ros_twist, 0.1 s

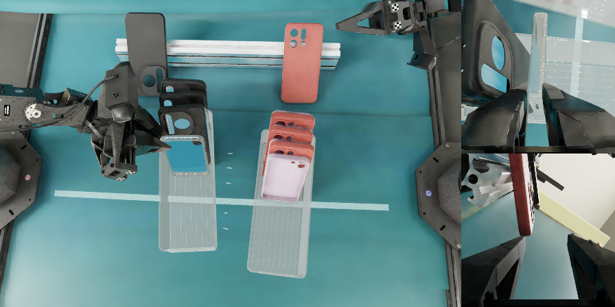R 295 -220 116, -23 96 -16, -55 1 83, 34. L 49 104 138, -1 -72 -69, -98 -12 15, 9. Camera -158 -31 790, 28 3 -96, 4 -100 -2

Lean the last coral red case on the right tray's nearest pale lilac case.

right_twist: {linear: {x: 0.008, y: 0.000, z: -0.020}, angular: {x: 0.00, y: 0.00, z: 0.00}}
right_gripper: {position: 0.034}
left_twist: {linear: {x: 0.000, y: 0.000, z: 0.000}, angular: {x: 0.00, y: 0.00, z: 0.00}}
left_gripper: {position: 0.000}
